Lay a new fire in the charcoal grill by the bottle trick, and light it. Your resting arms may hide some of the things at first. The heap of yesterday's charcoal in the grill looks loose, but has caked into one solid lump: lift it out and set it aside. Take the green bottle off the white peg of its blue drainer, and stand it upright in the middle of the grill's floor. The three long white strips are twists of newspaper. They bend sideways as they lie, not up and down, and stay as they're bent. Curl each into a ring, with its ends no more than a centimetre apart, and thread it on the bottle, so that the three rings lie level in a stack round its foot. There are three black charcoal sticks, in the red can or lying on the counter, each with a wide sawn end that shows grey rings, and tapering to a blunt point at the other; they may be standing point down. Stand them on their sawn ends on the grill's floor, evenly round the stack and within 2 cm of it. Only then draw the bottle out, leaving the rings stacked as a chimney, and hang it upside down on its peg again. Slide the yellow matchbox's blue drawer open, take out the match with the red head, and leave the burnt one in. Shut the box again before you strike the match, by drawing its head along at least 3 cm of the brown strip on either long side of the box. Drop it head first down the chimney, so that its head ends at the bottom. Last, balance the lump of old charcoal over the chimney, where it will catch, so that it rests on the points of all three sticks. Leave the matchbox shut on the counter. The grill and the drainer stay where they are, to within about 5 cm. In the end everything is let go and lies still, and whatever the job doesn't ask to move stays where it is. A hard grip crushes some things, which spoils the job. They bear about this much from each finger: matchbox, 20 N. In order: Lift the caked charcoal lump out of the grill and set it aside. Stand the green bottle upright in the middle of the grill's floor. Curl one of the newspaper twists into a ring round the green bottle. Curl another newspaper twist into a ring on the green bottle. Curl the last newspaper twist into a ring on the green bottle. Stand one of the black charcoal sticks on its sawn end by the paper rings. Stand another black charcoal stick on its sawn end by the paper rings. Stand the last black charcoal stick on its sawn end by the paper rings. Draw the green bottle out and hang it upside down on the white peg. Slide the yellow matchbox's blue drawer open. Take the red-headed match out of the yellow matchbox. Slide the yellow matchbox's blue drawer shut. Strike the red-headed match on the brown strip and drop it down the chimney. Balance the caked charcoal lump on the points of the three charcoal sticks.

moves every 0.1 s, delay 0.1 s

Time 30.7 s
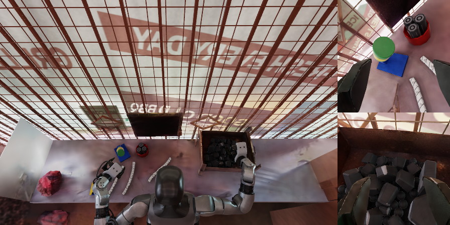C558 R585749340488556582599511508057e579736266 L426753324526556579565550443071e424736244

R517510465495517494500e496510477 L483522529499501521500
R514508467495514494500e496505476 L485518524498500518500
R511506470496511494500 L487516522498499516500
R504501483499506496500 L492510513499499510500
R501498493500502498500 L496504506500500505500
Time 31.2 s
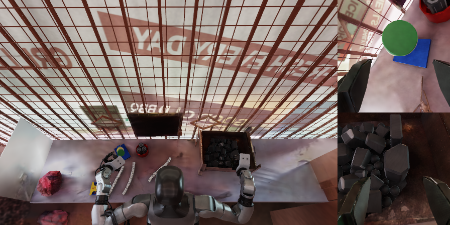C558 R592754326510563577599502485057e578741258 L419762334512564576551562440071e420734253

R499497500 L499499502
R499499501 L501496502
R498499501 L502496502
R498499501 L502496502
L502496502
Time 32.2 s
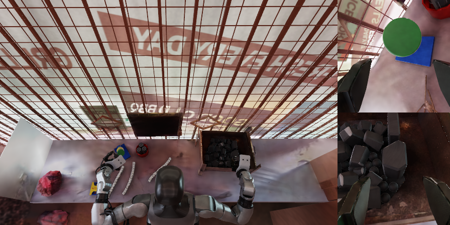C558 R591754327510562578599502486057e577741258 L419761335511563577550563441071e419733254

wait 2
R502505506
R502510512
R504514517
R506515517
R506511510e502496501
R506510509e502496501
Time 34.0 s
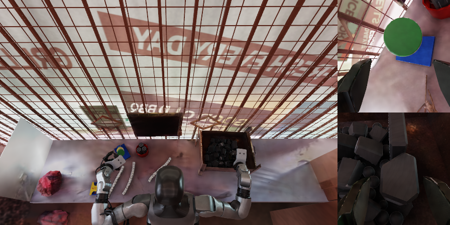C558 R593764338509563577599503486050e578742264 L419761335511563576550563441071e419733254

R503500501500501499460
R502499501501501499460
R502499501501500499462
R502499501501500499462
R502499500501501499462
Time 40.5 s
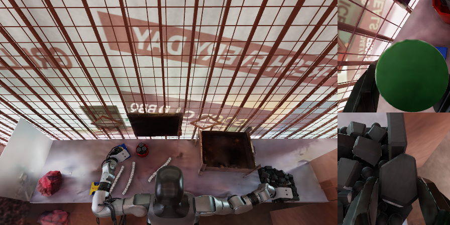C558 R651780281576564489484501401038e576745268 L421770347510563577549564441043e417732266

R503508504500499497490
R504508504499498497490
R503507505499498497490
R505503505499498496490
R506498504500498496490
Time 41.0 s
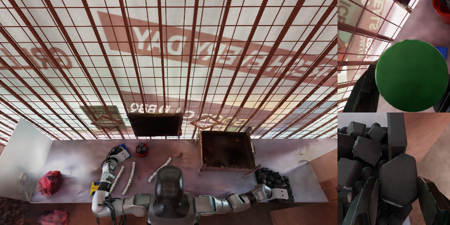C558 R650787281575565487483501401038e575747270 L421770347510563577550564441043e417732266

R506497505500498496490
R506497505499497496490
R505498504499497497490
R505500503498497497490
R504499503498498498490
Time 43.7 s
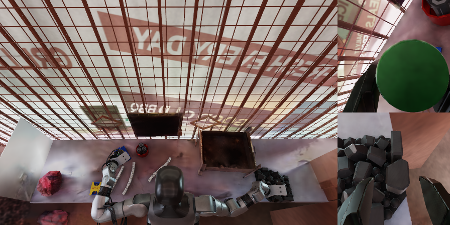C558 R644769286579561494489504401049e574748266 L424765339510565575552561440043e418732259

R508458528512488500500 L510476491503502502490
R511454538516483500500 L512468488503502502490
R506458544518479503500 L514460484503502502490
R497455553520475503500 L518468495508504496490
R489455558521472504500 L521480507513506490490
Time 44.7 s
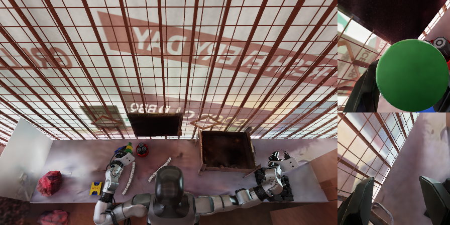C558 R632728331548542577555554436049e580727274 L444747345538528588557568454043e420740260

R442501555514466510500 L552472515531519495490
R435510552512466512500 L556474508531519500490
R431514548511466513500 L558474504531520503490
R425516542510465514500 L560478498531520505490
R422513537509465514500 L563482494531520507490
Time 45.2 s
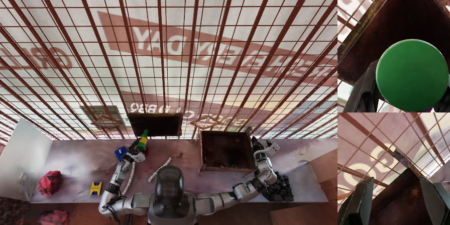C558 R604732352497531595566572479049e579728280 L468735350561488578548585476043e422748272

R419511528508465515500 L567488490530520509490
R419507522509466515500 L570491487529521511490
R420505512508466516500 L572497485527521512490
R421496506509466516500 L573499485527520512490
R428493498507468516500 L568502486524519512490
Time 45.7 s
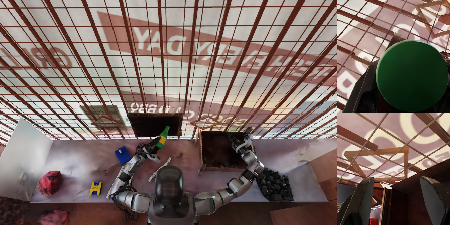C558 R574735359450516585552584515049e576733286 L494731348581471552534594499043e430754288

R432491493507469517500 L563504486521517512490
R441488488506471517500 L555505487518515511490
R448484486506474516500 L550502488517513510490
R459484485504478514500 L543502490516511509490
R465484485504480514500 L540501490515510508490
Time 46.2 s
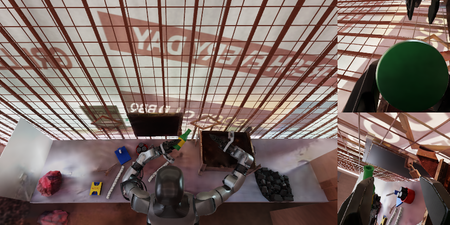C558 R549732353417494556519591538049e573735291 L519733344594475524521596518043e443755302

R470482485504481513500 L526500492510507505490
R471483485504482513500e497498506 L513497494506504502490
R481487490502488509500e499497503 L504496495504502501490
R490488495502494507500 L504492494504502500490
R496490499502498505500 L504492494504503499490
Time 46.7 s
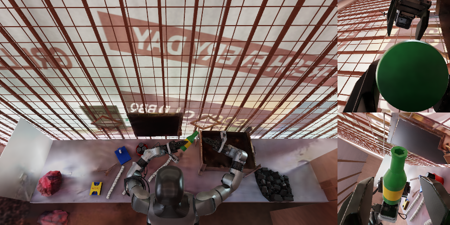C558 R541730349410485540503591541049e572735293 L523735344595478521517596521043e447754305

R498490500503499504500 L504492494504503499490
R498491501502500503500 L503494496503502499490
R499491501502500503500 L501496498
R499492500502499503500 L501497499
R499495500 L501497499
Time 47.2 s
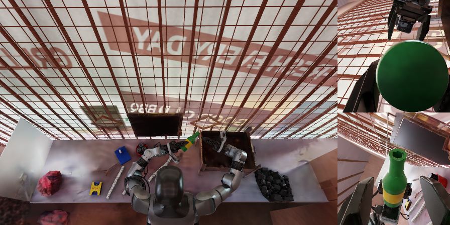C558 R540727349410481539500590543049e572735293 L524733342596477518518595524043e447753306

hold
R500502501
R500502501
hold
hold
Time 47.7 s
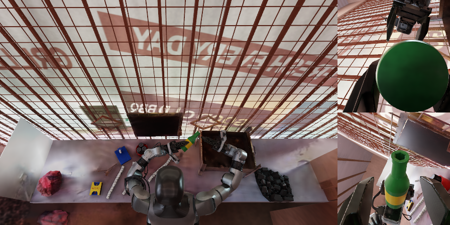C558 R540727349410482539500590543049e572735294 L524733342596477518519595524043e447753306

hold
hold
hold
R493499503
R487499506499501501500
R484495507
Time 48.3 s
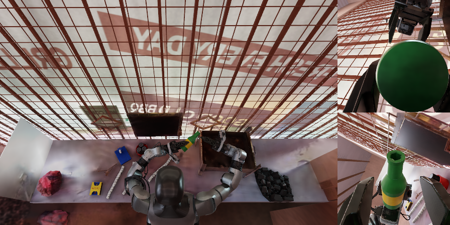C558 R537728351410483540501591541049e571736294 L524733342596477518519595524043e447753306

R489493503
R492495502
R492495502
R491495502
R491495502
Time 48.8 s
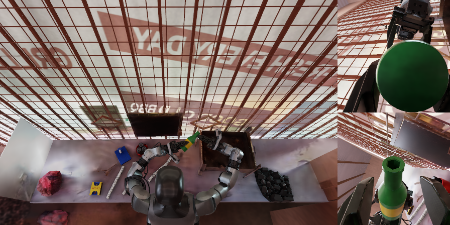C558 R534728353410482541501591541049e569738296 L524733342596477518519595524043e447753306

R492495502e500499501
R492495502e499499501
R493496502
R495496500501499501460
R498496499501499501460
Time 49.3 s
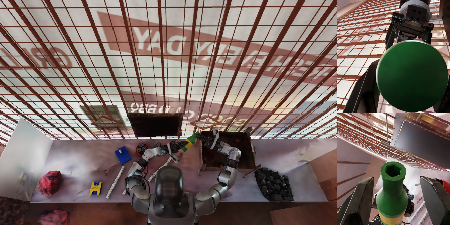C558 R531727354410482540500591541029e568738296 L524733343596477518518595524043e447753306

R498496499501499501463
R499499499500499500478
R499499499500499500478
R499499499500499500478
hold
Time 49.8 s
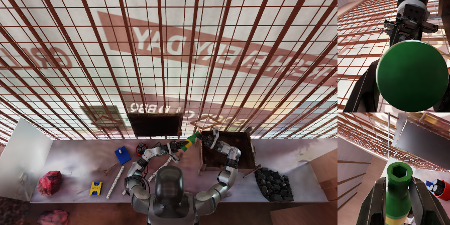C558 R531727354410481540500591542022e568738297 L524733343596477519518595525043e447753306

hold
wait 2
L500500499500500500528
L500500499500500500528
L500501500500500501524
R502498502 L499504503499499502505
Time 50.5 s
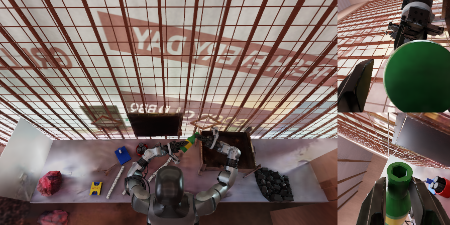C558 R531727353410482539499591541022e568738297 L524732342596476517520595525069e447753306

R501498502 L499504503
R501499501 L499503502
L499502502
L480506498
L461511495498499500500
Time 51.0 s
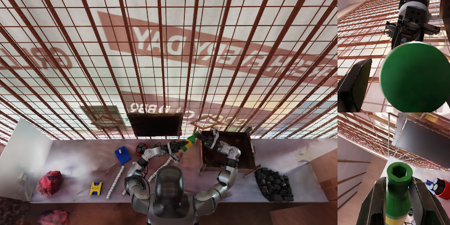C558 R531727353410481540499591542022e570737295 L520735343596479519516596524069e444754303

R514497494503504494490 L458510493491499498500
R527495489506507487490 L468505493484499495500
R539493485509510481490 L475506496477497494500
R542492483511510478490 L476507498473495495500
R546498485512511473490 L475509499469493496466
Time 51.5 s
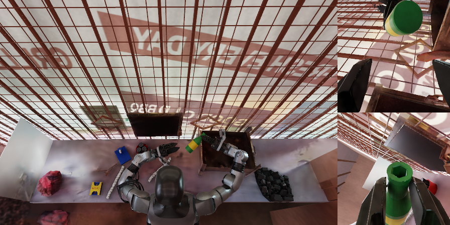C558 R545725348413498549526583550022e575732288 L505741341593482531520598496063e434754293

R547500487513511471490 L475511498466493497466
R547506491514512469490 L476514497465491498479
R545509494514512468490 L477514496465490498500
R541510497515512468490 L478517494465489500500
R538509499516511468490 L479519493465489501500
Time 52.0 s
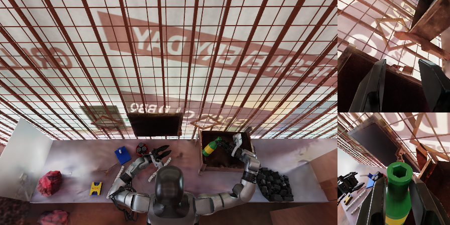C558 R562729344426522564563555554022e580727277 L495747339587501549525585454036e426751282

R534510501515511471490 L480522491465488503500
R531507503516511472490 L481524490465487503500
R527507503513510476490 L482527488465486505500
R524506503512509478490 L482530487465485506500
R522506503510509481490 L482533484466484507500
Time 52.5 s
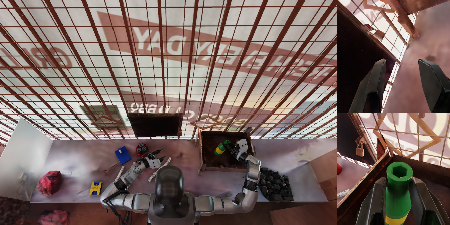C558 R574735344447532578584516551022e581730269 L486758334574536556535551421036e420743276

R520508502508508483490 L481537482466483508500
R515503502505506488490 L482540480467483509500
R509500501503504493490 L482542479467483509500
R507499501501503497490 L482543478470484509500e501495511
R506500500501502498490 L483543477471486509500e502498510
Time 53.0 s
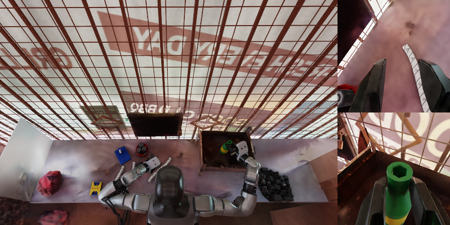C558 R576736345453532582588504548022e580732266 L481770328558564550550521416036e420740279

R506500500500502498490 L484540478475487509500
R506500500500502498490 L486535481478488508500
R505501500 L486533481480489507500
R504500500 L487531483482490507500
R502500500 L490521487488494505500
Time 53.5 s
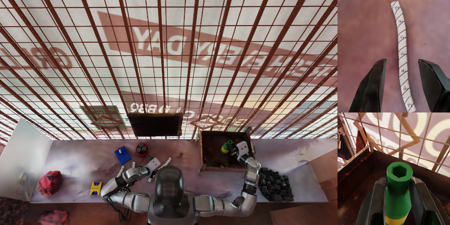C558 R578737345455533583588503547022e580732266 L476783321543582537563502422036e421741282

L494512492493497503500
L496506496497499502500
L497505497
L497504498
L497504498
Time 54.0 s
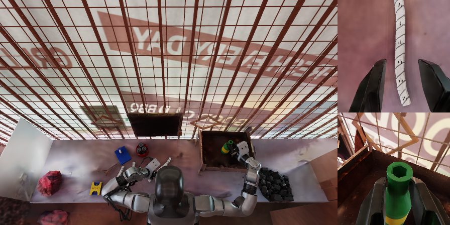C558 R578737345455533583588503547022e580732266 L475785319541585533564499423036e421742283

L498503499
L498502500
hold
hold
hold
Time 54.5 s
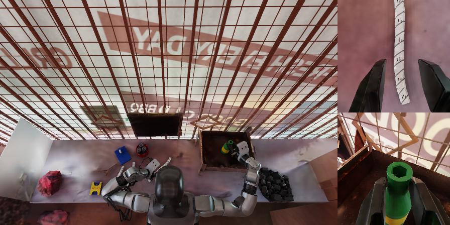C558 R578737345455533583589502546022e580733266 L475786319541586532565498424036e421742283

hold
R500507500
R500512500
R500515500
R499515500
R499513500
R499510500
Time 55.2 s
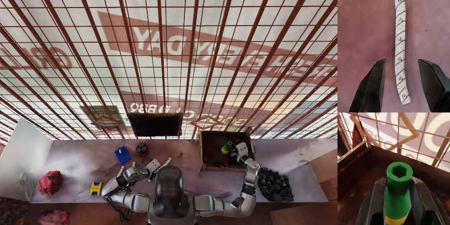C558 R578741345456533583589502546022e580735265 L475786319540586533565499424036e421742283

R499509499
R499509499
R499511500
R499509500
R499506500500500500525
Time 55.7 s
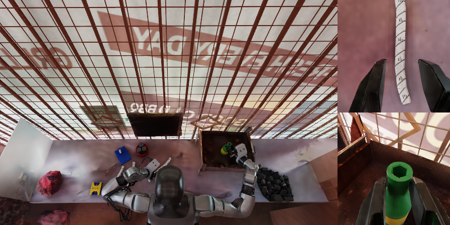C558 R578744345456533583588502547024e580736265 L475786319540586533565499424036e421742283

R500503500500500500525
R500503500499500501521
R500504499499501501505
R500504499
R499503499
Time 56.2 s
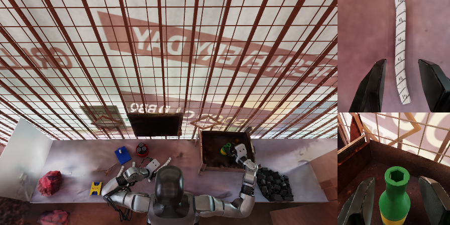C558 R578745345456533584589501546046e579737265 L475786319540586533565499424036e421742283

hold
hold
hold
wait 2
L506509505
L511517509
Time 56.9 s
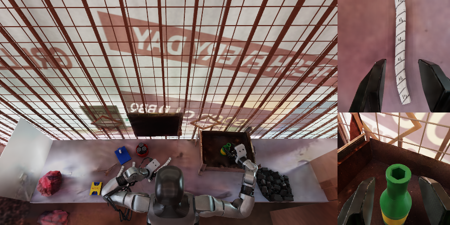C558 R578745345456533584589502546046e579737265 L477787320542585533564498424036e423744284

L512521511
L507520509
L506516507
L505513505
L504510504
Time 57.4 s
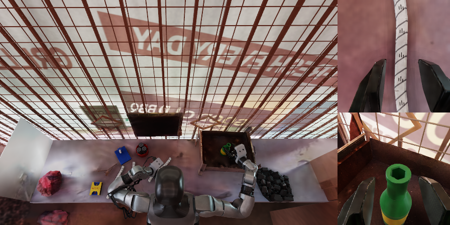C558 R578745345456533584589502546046e579737265 L480794323540585533565499424036e427750287

L504508504
L504506503
L504505503
L505506503
L505506504
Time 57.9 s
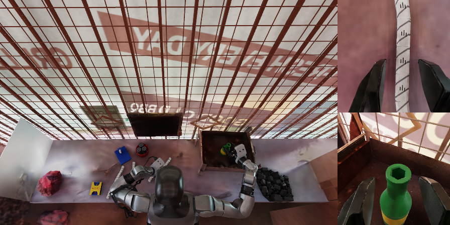C558 R578745345456533584589502546046e579737265 L481798324540586533565499424036e428752288

L504504503
L503501502500501500464
L502500501500501499464
L502500500500501499478
L502500500500500500486
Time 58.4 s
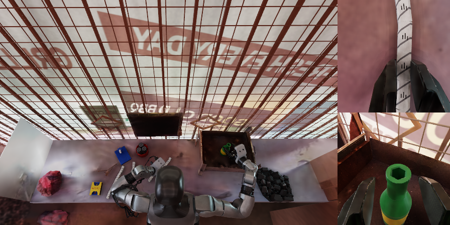C558 R578745345456533584589502546046e579737265 L482798325540586532565498424014e429753288

L502500500500500500487
L501500499500501500486
hold
hold
hold
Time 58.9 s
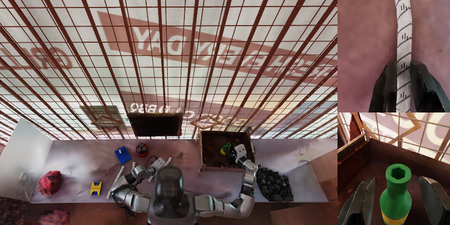C558 R578745345456533584589502546046e579737263 L482798325540586533564499424014e429752289

hold
R506496490 L501480500501501500490
R511492479 L501460501502501499490
R514487472 L506454502507505495490
R512482472 L509463502510509493490
R495471488505493502500 L512467505517512491490
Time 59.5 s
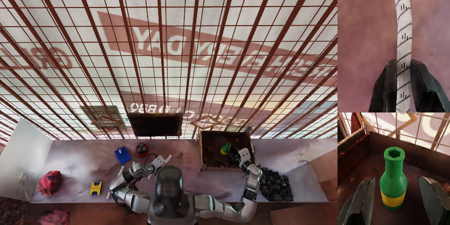C558 R583742335457534583589502546046e580734261 L483785325546581536558503419014e426749288

R479463504506487504500 L513466512523512490490
R463456514507481506460 L516461513528513488490
R457458514506479507460 L520458512532514486490
R445461512505474506467 L523455510535514485490
R437462510506471504486 L524454507536513485490
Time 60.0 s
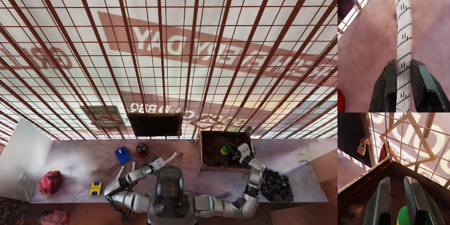C558 R564722340430521568570498572000e580729268 L490771328567553552545527415015e423747281

R432473503505468500500 L524454504537512486490
R431483496505467496500 L523458499537512487490
R431497486503467491500 L523460495537512487490
R432505479501467487500 L521463493536511488490
R438511471499469483500 L519466490536511488490
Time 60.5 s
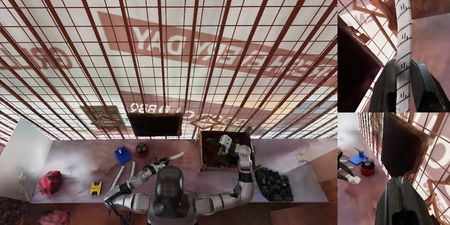C558 R534714335408526528525485596000e579722281 L500755328582508556541561432015e424751276

R445513467498471481500 L517468488536511489490
R458515468495476481500 L514469486536511490490
R466511469494479483500 L512469485535511490490
R476508474494485486500 L509471484535512491490
R482505477494488488500 L507472484534513491490
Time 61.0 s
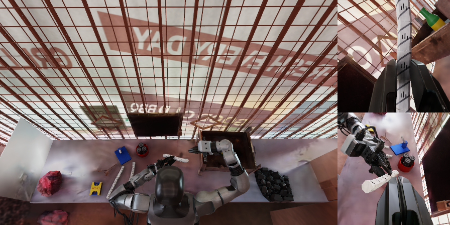C558 R517716321413549495486486598000e575717289 L506740324588469535543584466015e429757281

R487502482495490490500 L503473484534513491490e516510519
R489499484495491491500 L500474484533514491490e518508522
R494501491496495494500e496488504 L496474486532513491490
R498502497497499497500e499490498 L494475487531513492490
L492477488528513492490
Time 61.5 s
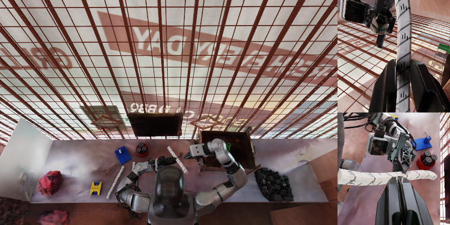C558 R514717316420558486476492597000e573714292 L506729318587451499549587497015e435759290

L490479490526512493490
R499498501 L490482492521511494490
R499497501 L490484494518509495490
R500497501 L490485495516509495490
L490485496516508495490
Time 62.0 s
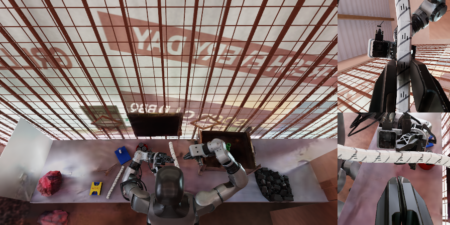C558 R513716316419557485476492597000e573712291 L503721314580450467557580517015e441755301

Re500495497 L493490498510505496490
Re500495497 L496495500504502498490
L497497500
L498496500
L498496500
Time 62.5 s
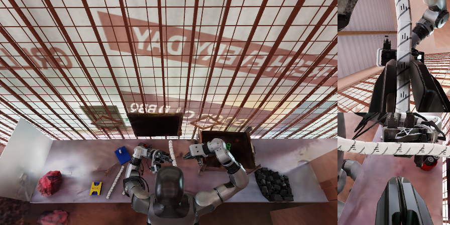C558 R513716316419557484476493597000e573712291 L502720314578452459559578522015e444753304

L498496500
L498497500
L499498500
hold
hold
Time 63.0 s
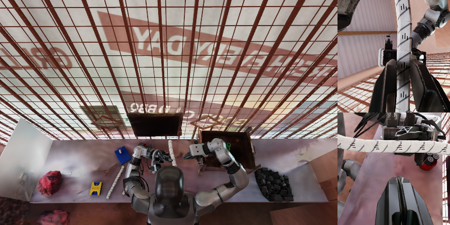C558 R513716316419557484476493597000e573712292 L502719314577451459560577522015e444753304

hold
R494497508500500501500 L506503490
R489494517500500503500 L512506480
R486493524499501504500 L517508472
R487494527499502503500 L518506470
R486497523499502502500 L519502475
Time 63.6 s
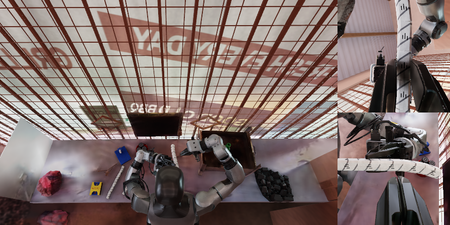C558 R508713322416552482475492596000e570712297 L507722306578452459560577522015e444757301

R484500519500502502500 L520499479
R489509512 L514490488
R494514506 L508484495
R504518501e508504493 L496479500
R509519497e511503489 L489478501
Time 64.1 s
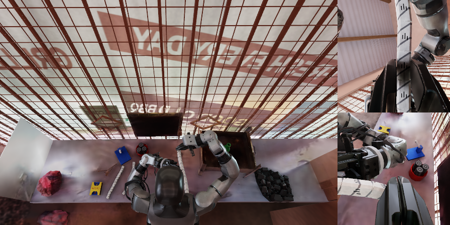C558 R506718328415551485479492597000e568714299 L512718302578453459559577524015e445757301

R511518493 L484478504497501499490
R509517489 L484478507498502498490
R508512486 L486482512
R506507484 L487486515
R503502483 L490491517
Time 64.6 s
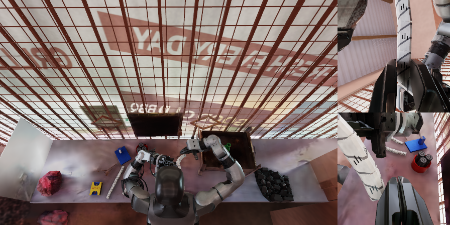C558 R511724324415551485479493598000e572715294 L506711306577452458560577523015e442752304

R500500483 L493494517
R504493487 L490504513
R509487491 L485513509
R505482486 L492521515
R499480481 L501523521
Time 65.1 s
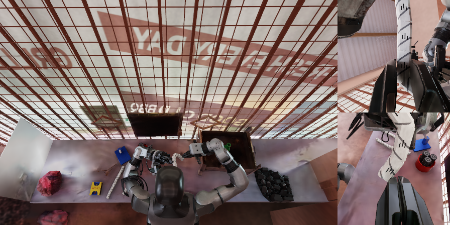C558 R513720319415551485478492597000e575713289 L502713311575449458563575521015e445751306

R494481476 L507524526
R492481475 L508526528500498503490e521499510
R492482475 L508527529499498504490e515494509
R492483475 L510529529500498505490
R490491479 L513519524500498504490
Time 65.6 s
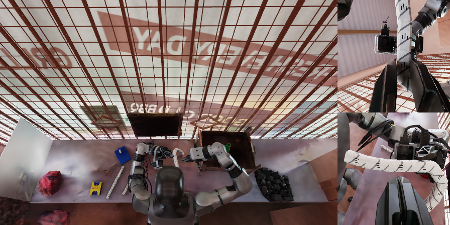C558 R510712309415551485477491597000e575709285 L505721322575448458563575520015e452750310

R488499483 L517513520501498504490
R489510489 L514497512
R492516493 L512489507e502483508
R500519496 L501483502e493484505
R508519498 L490478500
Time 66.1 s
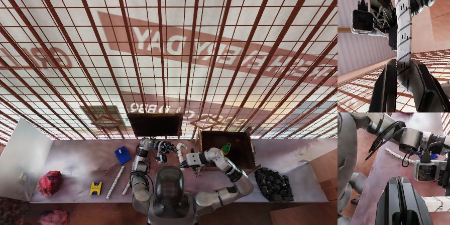C558 R507716306415551484478493597000e576709282 L509719327578452459560577523015e454745313

R511517502 L486478494
R510517505 L487478489
R508515510 L487477485
R508514513 L488479482500502497490e478495494
R506510516 L491483480499502497490e475495492
